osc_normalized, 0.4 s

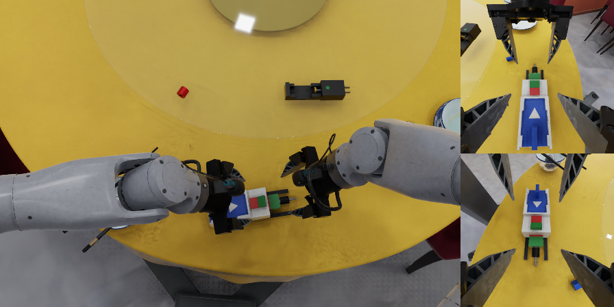R 337 -155 75, -12 52 -85, 97 24 1, 76. L 309 -59 93, 14 -60 -79, -97 -23 0, 81. Camera 130 -48 940, 31 3 -95, 8 -100 0

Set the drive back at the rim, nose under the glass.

[0.000, 0.000, 0.000, 0.000, 0.000, 0.000, -0.85, 0.008, -0.036, -0.001, -0.020, -0.012, -0.002, -1.00]
